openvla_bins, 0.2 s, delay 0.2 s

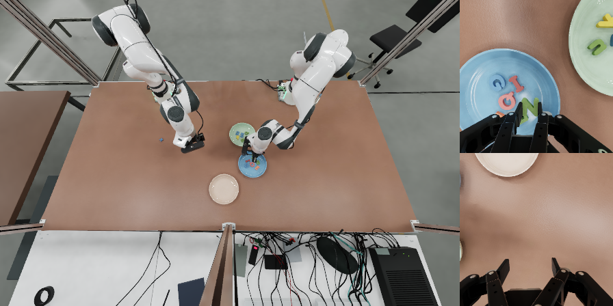R -218 -49 946, 1 33 94, -93 36 -12, 74. L 171 26 1056, 0 34 94, 24 -91 33, 28. Camera 1051, -1 -33 -94

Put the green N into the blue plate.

127 128 128 128 128 128 213 128 129 130 128 128 128 0
